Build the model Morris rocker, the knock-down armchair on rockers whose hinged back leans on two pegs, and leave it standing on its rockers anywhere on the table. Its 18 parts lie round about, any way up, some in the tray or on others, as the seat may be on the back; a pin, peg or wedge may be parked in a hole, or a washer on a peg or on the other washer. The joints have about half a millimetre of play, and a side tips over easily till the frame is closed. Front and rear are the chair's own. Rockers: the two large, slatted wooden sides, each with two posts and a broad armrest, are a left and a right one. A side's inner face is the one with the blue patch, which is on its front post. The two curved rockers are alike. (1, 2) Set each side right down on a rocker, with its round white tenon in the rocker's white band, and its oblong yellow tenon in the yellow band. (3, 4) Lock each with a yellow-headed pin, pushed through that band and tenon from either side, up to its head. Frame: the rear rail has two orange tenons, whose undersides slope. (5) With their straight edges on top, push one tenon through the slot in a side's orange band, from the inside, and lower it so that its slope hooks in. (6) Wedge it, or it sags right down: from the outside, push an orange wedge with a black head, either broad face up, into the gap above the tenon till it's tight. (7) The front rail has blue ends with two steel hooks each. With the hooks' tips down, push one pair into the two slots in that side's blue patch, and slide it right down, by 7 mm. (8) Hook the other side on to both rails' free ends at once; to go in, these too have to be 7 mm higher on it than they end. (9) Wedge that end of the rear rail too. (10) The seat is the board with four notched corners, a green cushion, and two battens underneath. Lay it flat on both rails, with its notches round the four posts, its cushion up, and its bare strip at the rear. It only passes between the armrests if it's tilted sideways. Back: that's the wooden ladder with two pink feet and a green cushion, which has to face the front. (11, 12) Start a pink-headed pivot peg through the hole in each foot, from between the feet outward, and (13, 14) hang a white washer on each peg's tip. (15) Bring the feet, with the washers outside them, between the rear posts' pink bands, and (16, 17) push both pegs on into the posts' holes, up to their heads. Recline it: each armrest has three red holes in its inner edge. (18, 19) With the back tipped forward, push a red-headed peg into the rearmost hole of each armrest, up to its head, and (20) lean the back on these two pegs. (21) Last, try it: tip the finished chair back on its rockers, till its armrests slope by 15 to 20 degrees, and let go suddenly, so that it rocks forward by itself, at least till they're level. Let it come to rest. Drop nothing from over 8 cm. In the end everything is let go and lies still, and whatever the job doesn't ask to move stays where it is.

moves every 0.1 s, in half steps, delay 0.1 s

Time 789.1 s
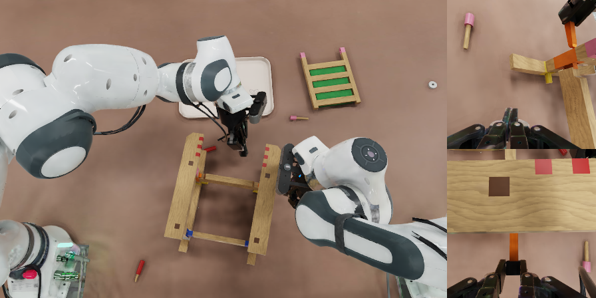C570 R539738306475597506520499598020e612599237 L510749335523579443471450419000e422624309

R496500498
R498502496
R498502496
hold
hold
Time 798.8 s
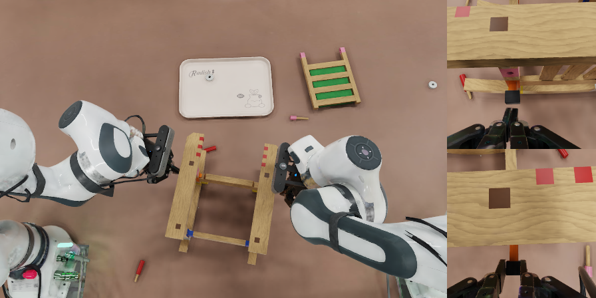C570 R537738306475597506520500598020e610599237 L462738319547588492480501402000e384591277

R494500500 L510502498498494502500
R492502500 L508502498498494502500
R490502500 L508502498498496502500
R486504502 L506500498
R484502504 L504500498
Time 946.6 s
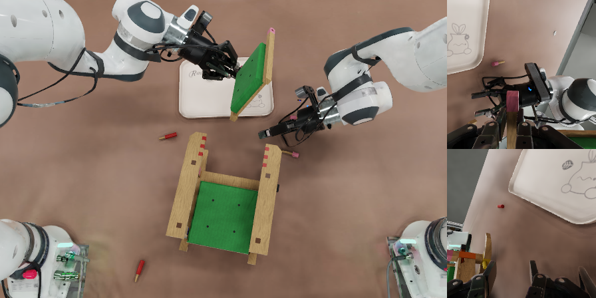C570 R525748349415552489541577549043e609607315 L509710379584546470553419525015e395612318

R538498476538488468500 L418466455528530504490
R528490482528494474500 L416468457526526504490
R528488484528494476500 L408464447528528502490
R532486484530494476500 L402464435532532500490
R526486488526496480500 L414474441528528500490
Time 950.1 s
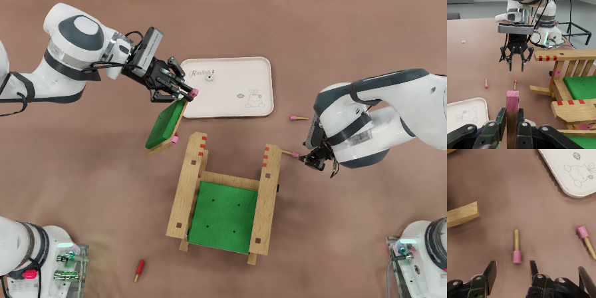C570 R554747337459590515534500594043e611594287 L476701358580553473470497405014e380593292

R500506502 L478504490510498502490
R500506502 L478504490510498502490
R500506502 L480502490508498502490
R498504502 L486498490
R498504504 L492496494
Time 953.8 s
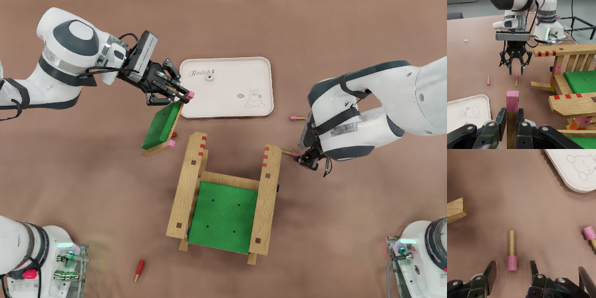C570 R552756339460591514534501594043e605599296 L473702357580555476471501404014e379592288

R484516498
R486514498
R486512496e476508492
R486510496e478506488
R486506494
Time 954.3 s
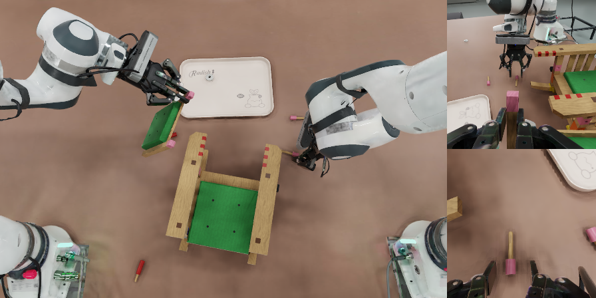C570 R551758340461591514534500594043e603600297 L473702357580555476471501404014e379592288

R486502490
R488500492
R490500494
R490500496
R492500494
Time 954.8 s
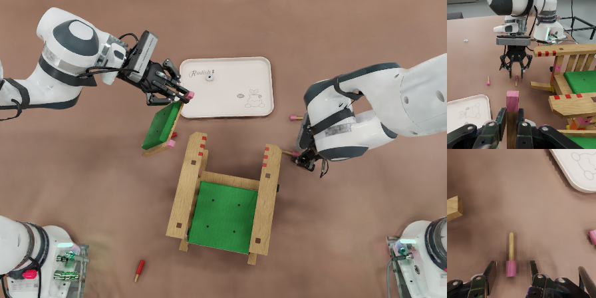C570 R550758339460591514534500594043e601601296 L473702357580555476471501404014e379592288

R494500494
R498500496
hold
hold
hold
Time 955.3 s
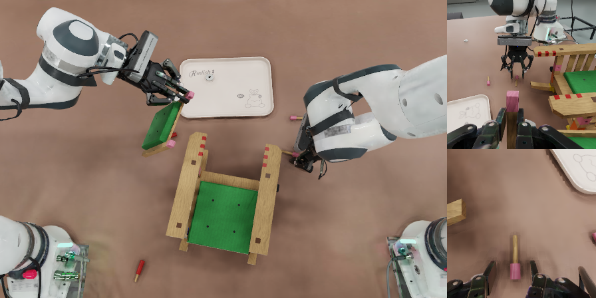C570 R549758338459590514534500594043e601601296 L473702357580555476471501404014e379592288

hold
hold
hold
R500498500500500500460
R500498500500500500460
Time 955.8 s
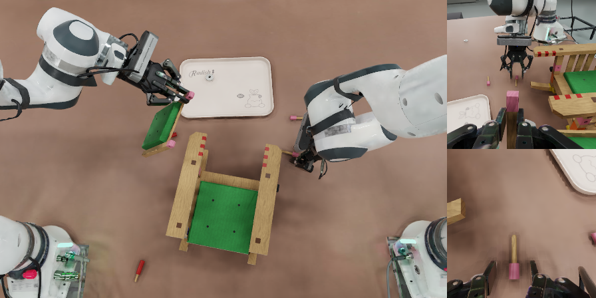C570 R549758339459590514533500594043e601601296 L473702357580555476470501404014e379592288

R500498500500500500460
R500498500500500500471
R500498500500500500485
R500500500500500500488
R500500500500500500488
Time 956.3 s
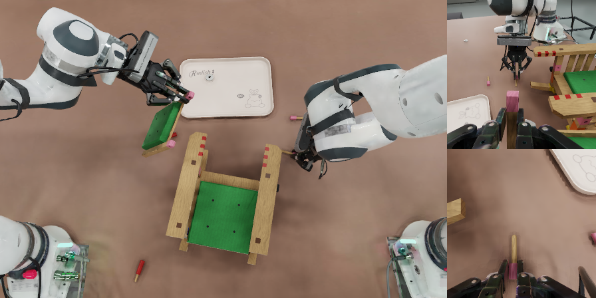C570 R549758339459590514533500594013e601601296 L473702357580555476470501404014e379592288

R500498500500500500488
R500500500
R502500500
R502500500
hold
R500498500
R500498500
R502500500
hold
R500496498
R500492498
R500486498
R500480498
R502464500
R502448500
R504418500
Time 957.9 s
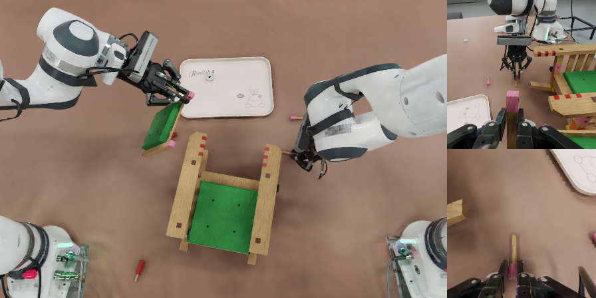C570 R549757339459590514533501594013e603599294 L473702357580555476470501404014e379592288

R506394496502498498490
R510364490502494500490
R514344486504492500490
R514332482504486500490
R512324478504482502490e655458319
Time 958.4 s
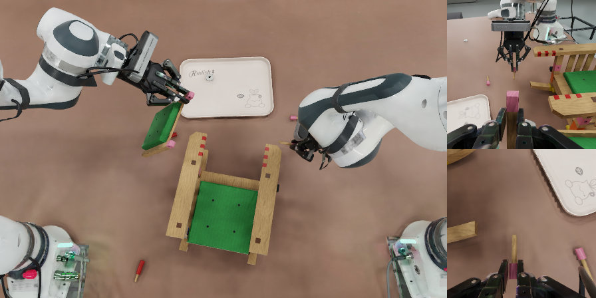C570 R547739342460591513528499596013e614593283 L473702357580555476470501404014e379592288

R496334476502472502490e635474335
R486344480502466500490e609488359
R468374488504460498490
R452408496506456498490
R430446502504454498490
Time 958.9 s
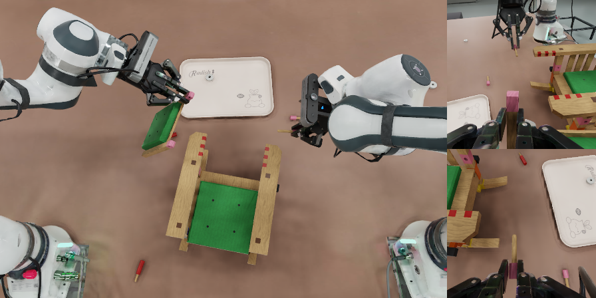C570 R542714340456590505506497600013e629589265 L473702357580555476470501404014e379592288

R412472509504450498490
R402494515504446498490
R396510521504446498490
R390512521502444498490
R386508519502444500490
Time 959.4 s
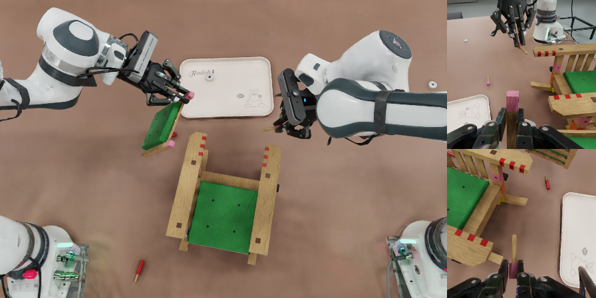C570 R527709340455589495474493596012e625590270 L473702357580555476470501404014e379592288

R384492515502446502490
R386480511504446502490
R412480507502460500490
R414474503504460502490
R414472501504458502490
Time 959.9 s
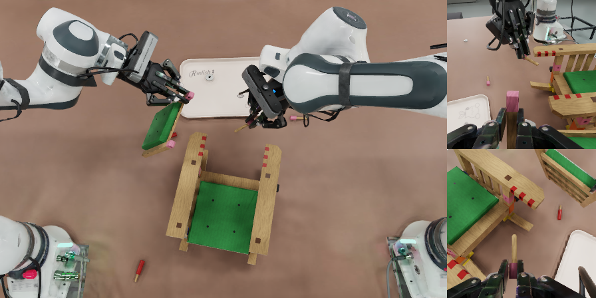C570 R510706342455588483448490585012e617592282 L473702357580555476470501404014e379592288

R428478502504464500490
R422474501504462500490
R416474501504460502490
R426480502504466500490
R420478501504462502490
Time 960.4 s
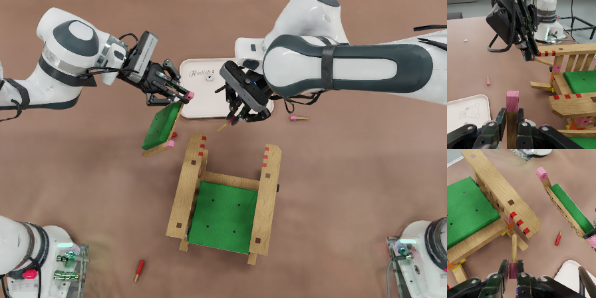C570 R498699341455586474430485570012e612594288 L473702357580555476470501404014e379592288

R416476499504458502490
R428480500504464502490
R422476499504464502490
R418476497506460504490
R430482498506466502490
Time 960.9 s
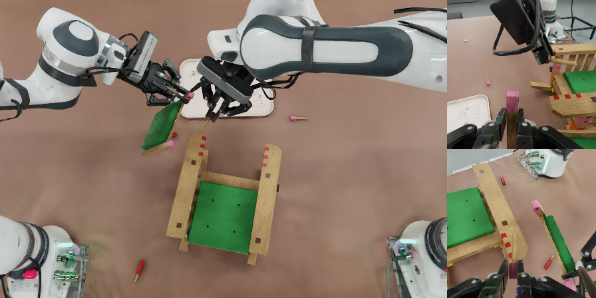C570 R486692340457584466418479553012e606598295 L473702357580555476470501404014e379592288

R424482498506466502490
R426488500504466502490
R438494500504472500490e456544552
R444510504504476500490
R450524506504480498490
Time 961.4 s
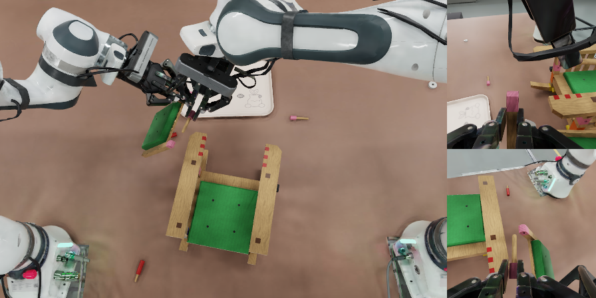C570 R475687338460582460411474536012e600603301 L473702357580555476470501404014e379592288

R466526508504486496490
R476532510502492496490
R484532510502494494490
R488534508504496494490
R488532508504496494490
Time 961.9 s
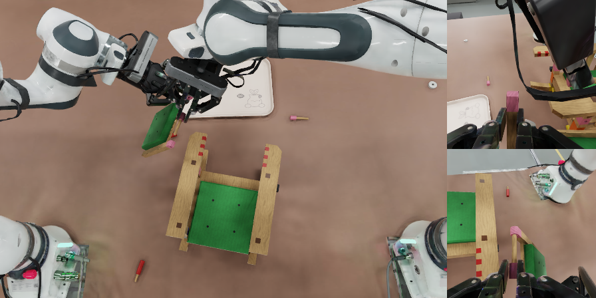C570 R471691339460581457409472532012e597607305 L473702357580555476470501404014e379592288

R488528506504498494490
R488528508506498494490
R486528508506498494490
R484532508506498494490
R484528508506500494490
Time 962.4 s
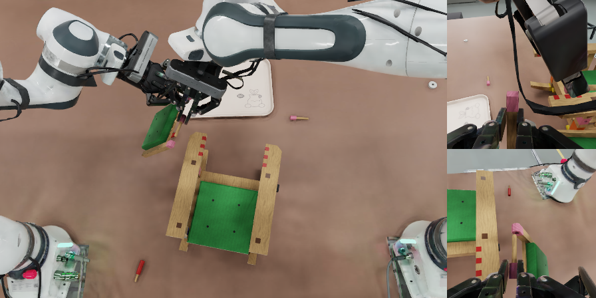C570 R471693339461581456409473531012e596608307 L473702357580555476470501404014e379592288

R484524508506500494490
R486520508506500496490
R486516508508500496490
R486516508508500496490
R486516506506500496490
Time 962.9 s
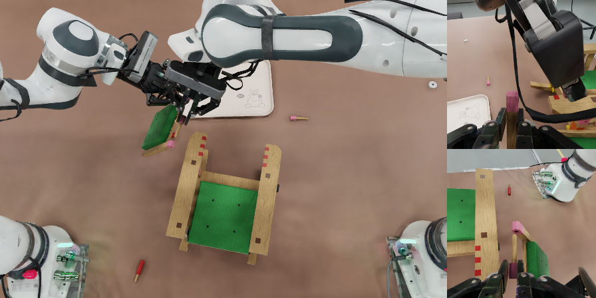C570 R471695339461582457409473531012e595609307 L473702357580555476470501404014e379592288

R488514504504500496490
R488510502
R492506502
R496502502
hold
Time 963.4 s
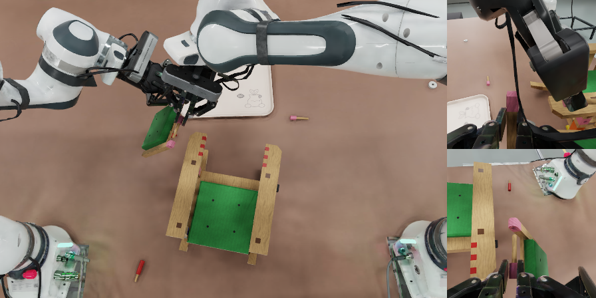C570 R469697340463583458408474530012e594610308 L473702357580555476470501404014e379592288

R504498502
R504498500
R504498500
R506500500
R506500500
R506500500
R506500500
R504500500
R504498496
R504498492502500498490
R504498490
R504498486
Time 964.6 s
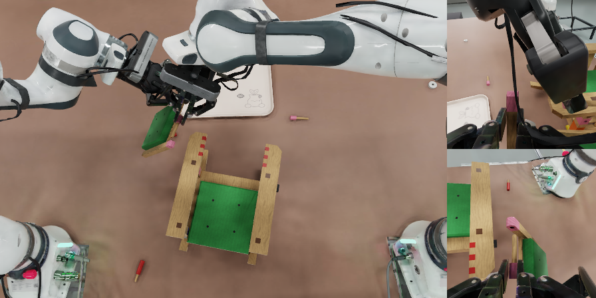C570 R469697340463583458408474530012e594611308 L473702357580555476470501404014e379592288

R504496488
R504496490
R506496492
R506496494
R506496494
R506496494
R506498496
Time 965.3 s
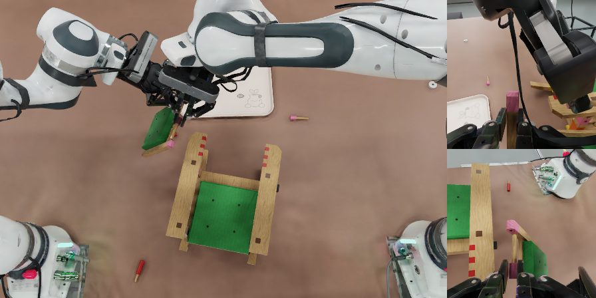C570 R468696339463583458408474530012e594610308 L473702357580555476470501404014e379592288

R508500496
R508502498
R506504500
R502504502
hold
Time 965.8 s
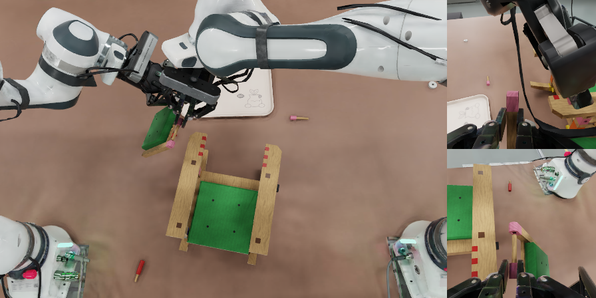C570 R469696338464584459408475530012e594610307 L473702357580555476470501404014e379592288

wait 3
R498498500
R498498498
R498498496
R496498496
R496498494
R496498492
R496498492
R496498494
R496498494
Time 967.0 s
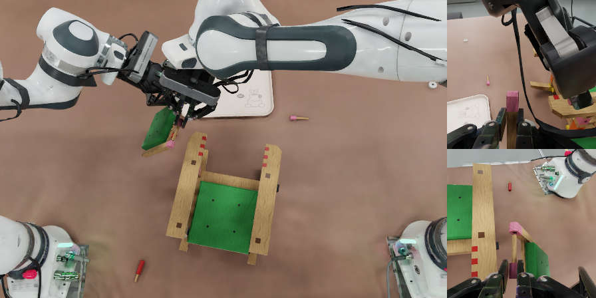C570 R469696338464584459408475530012e594609307 L473702357580555476470501404014e379592288

R496498496
R496500496
R496502496
R498502496
R500502494
R500500494
R502498494
R500496496
R500496496
R498496496
R498498494
R496500494
R496500494
R496500494
R498502494
R498500492
R498500492
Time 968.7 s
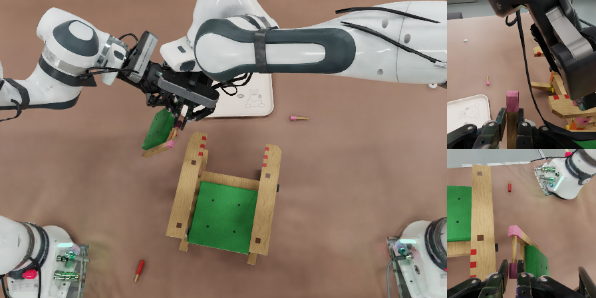C570 R468696336464584459408474530012e594609306 L473702357580555476470501405014e379592288

R498498492
R498498492
R500498494
R500498494
R500498496
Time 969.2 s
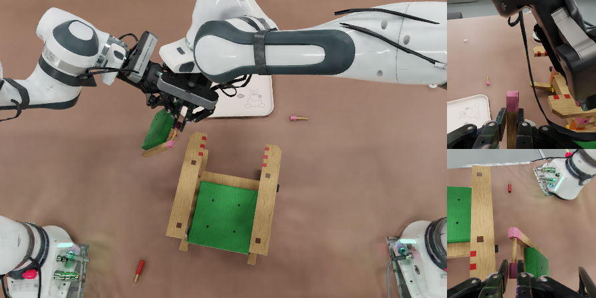C570 R468696336464584459408475530012e594609306 L473702357580555476470501405014e379592288

R500498496
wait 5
R500498498
R498500494
R496500490
R496500486
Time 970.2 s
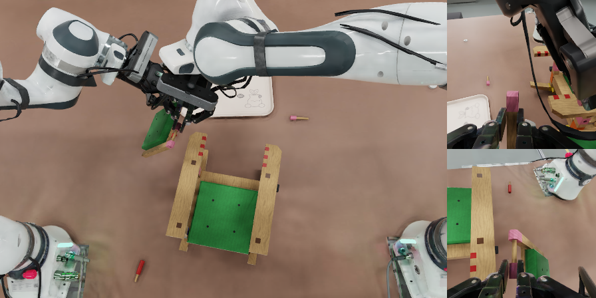C570 R468696335464584459408475530012e594609306 L473702357580555476470501405014e379592288

R494498484
R494498482
R494498480
R492500480
R492500478
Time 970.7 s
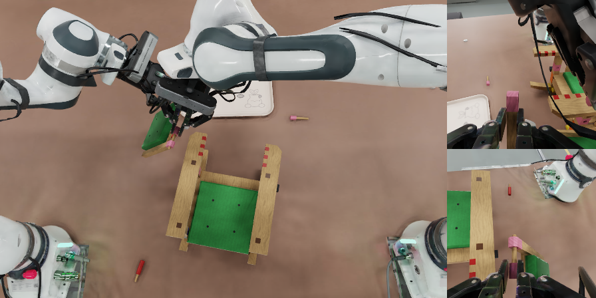C570 R467696332464584459408475530012e594609305 L473702357580555476470501404014e379592288

R492500478
R492500482
R494500484
R494500488
R496500490
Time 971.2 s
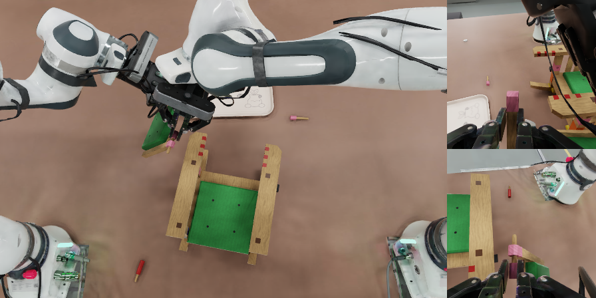C570 R466696329463584459408474530012e594608304 L473702357580555475470501405014e379592288

R496500492
R496500492
R496500494
R496500494
R498500494
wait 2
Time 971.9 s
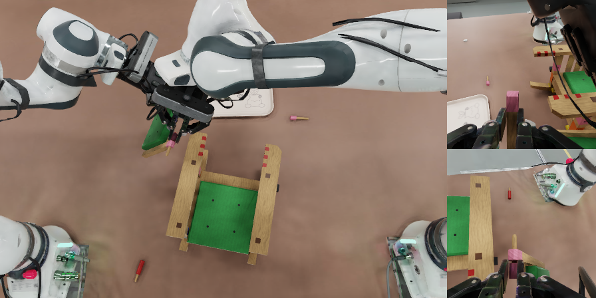C570 R466696328463583459408475530012e594608304 L473702357580555475470501405014e379592288

hold
hold
hold
hold
hold
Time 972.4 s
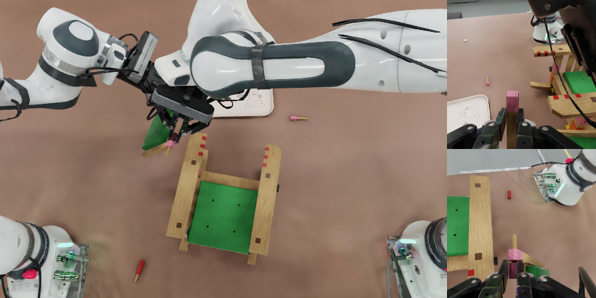C570 R466696328463584459408475531012e594608304 L473702357580555475470501405014e379592288

hold
hold
R500500500500500500514
R500500500500500500513
R500500500500500500513
R500500500500500500507
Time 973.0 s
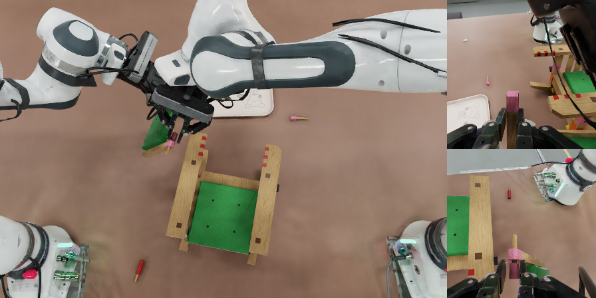C570 R466696328463584459408475531026e594608303 L473702357580555475470501405014e379592288

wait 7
R500498502
R502494502
R504490506
R506486506
R510478510
R514472512
